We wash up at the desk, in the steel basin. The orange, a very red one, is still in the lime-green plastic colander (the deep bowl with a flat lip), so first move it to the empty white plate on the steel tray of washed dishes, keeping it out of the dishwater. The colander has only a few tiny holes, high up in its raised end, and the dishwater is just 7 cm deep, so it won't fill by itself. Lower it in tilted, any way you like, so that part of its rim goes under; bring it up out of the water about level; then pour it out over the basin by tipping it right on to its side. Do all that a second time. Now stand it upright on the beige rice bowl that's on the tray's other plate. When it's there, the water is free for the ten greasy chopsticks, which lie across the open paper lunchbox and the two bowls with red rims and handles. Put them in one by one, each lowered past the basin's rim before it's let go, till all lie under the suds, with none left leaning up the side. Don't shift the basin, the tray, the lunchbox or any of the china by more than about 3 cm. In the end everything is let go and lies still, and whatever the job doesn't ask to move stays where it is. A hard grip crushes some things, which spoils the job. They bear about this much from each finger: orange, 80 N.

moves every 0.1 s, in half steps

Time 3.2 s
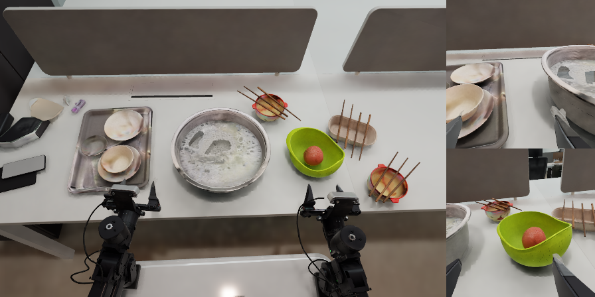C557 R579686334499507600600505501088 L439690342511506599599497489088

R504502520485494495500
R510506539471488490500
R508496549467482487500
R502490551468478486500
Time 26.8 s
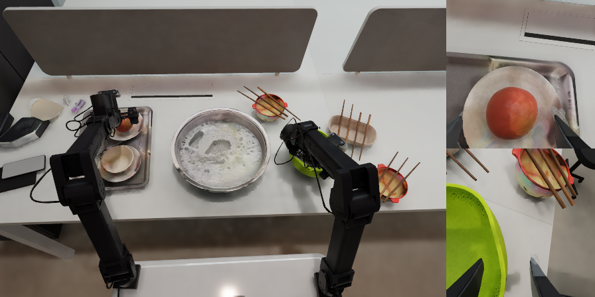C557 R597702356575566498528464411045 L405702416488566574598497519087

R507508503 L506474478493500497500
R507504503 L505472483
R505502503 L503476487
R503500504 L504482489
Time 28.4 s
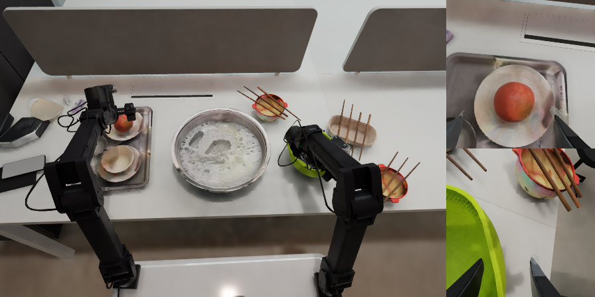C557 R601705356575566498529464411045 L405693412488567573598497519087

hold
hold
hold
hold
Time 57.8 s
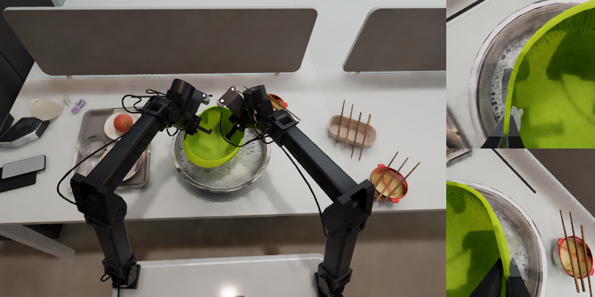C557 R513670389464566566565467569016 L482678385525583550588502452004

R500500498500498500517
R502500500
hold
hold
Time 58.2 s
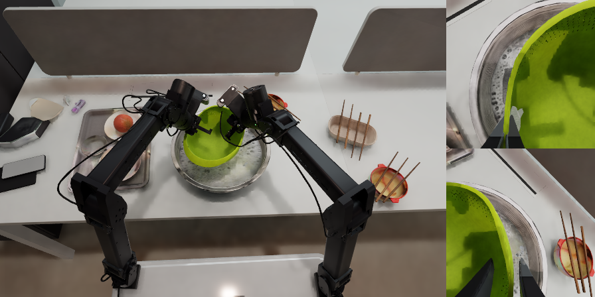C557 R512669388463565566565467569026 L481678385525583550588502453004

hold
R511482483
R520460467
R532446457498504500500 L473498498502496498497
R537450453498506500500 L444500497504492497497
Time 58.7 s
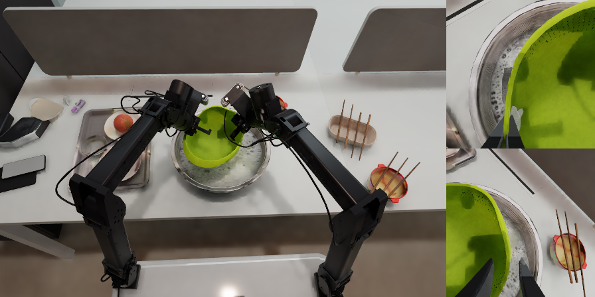C557 R516662383463565567565467568026 L479678385526583550589501454004

R553476460494514501500 L426500497504490497497
R569498467492520502500 L426500499504490497497
R577520476490526502500 L432502496503492495497
R578524482491528504500 L433502494503492495497
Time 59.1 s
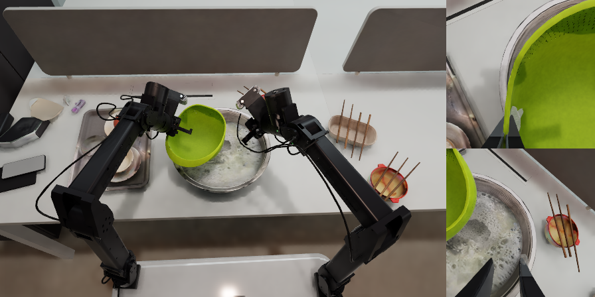C557 R527660376469567568573470562026 L464678384523581554592500461004

R574524482493528506500 L433500494504490497497
R572522485493528508500 L431502494504488497497
R574520484495530507500 L431502492502486498497
R575520486495530507500 L432504490500486498497
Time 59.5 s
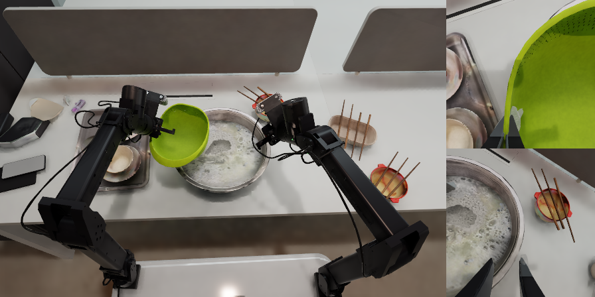C557 R541664373478569569583476550026 L450678383519580557595499469004

R575520486493530506500 L432504488500484500497
R575522486493528506500 L432504488500484500497
R574526482493528506500 L432504488500482500497
R574526480493528506500 L432504488500482500497
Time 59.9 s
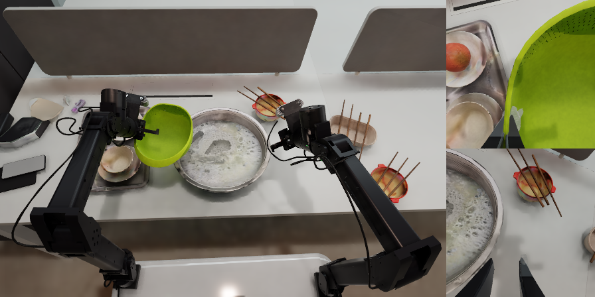C557 R555668370488571570591481536026 L436678381512580559598499481004

R574524482493528506500 L432504488500482500497
R576524482493528506500 L430504488500482500497
R576524482493528506500 L432508488500486500497
R574526480493528506500 L432512490500488500497
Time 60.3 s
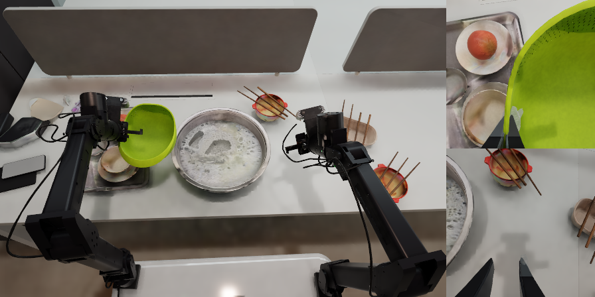C557 R567671367496572569596484522026 L424679380506580560600499492004

R574526480491528506500 L433516494500492500497
R573528479491528506500 L434520496500494500497
R571528479491528506500 L436526499
R571528477491526506500 L437532501
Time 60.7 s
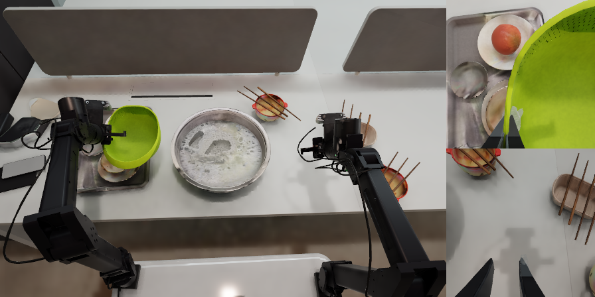C557 R583675363507575566599488503026 L409682378502579561600500498004

R571528479491526508500 L439534503
R571528479491526508500 L441532502
R571528477491526508500 L447530503
R571528477491526506500 L453526502
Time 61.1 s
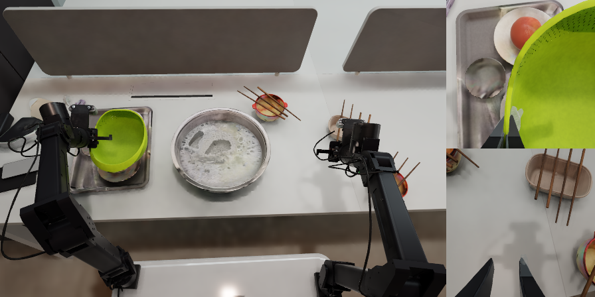C557 R596679360514578562599492487026 L397687379502580560600500498004

R571526477491528506500 L464522503
R571528477491528506500 L468516505
R571532477489526508500 L474514503
R571532477489526508500 L476512503
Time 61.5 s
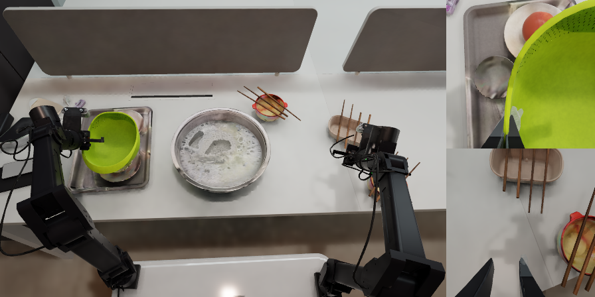C557 R610682356522580556595495470026 L390690379502580560600500498004

R569530477489526508500 L482510502
R569528479491526508500 L484510503
R571526479491526508500 L492508502
R571524479493526508500 L498504502
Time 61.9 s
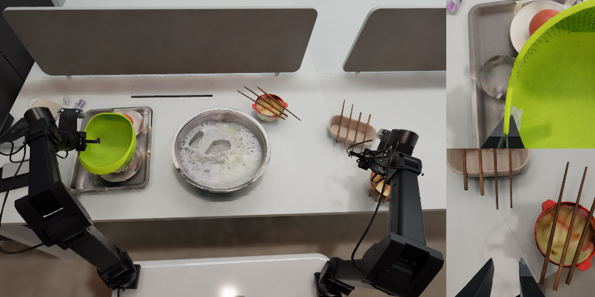C557 R624687353527584548589497455026 L387691379502580560600500497004

R569524479493526508500 L504502501
R569526479491526508500 L504504501
R572526481491528508500 L504504501
R571526479491528508500 L504504501
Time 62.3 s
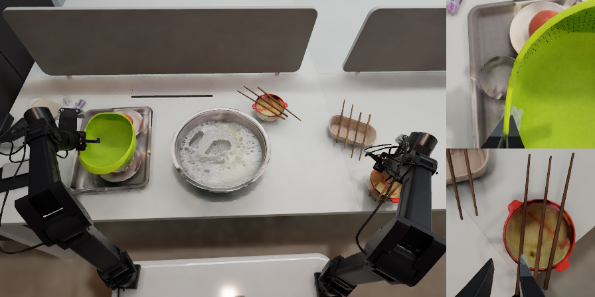C557 R638691350531586540580499440026 L387691379502579561600499497004

R571526477491528508500 L504504499
R568526475491526508500
R541518483493518506500
R534520487495514503500
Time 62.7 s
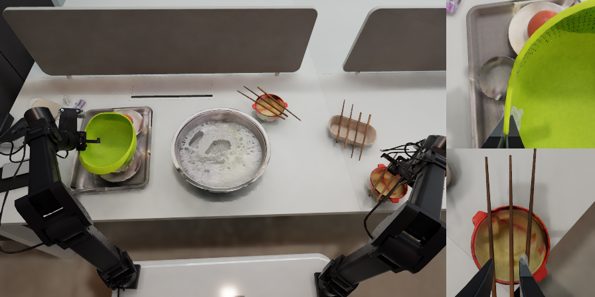C557 R649694347533588533571499430026 L387691379503579561600499497004

R536524488495514503500
R530524490495512503500
R523524493496510503500
R518524498498506502500
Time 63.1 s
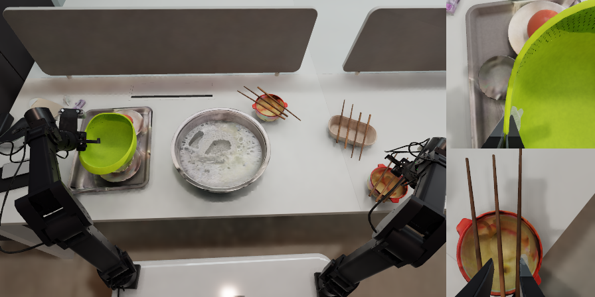C557 R654697346534589530567499426026 L388692379503580561600499497004

R516526499498506502500
R512526499
R506524499
R506524499
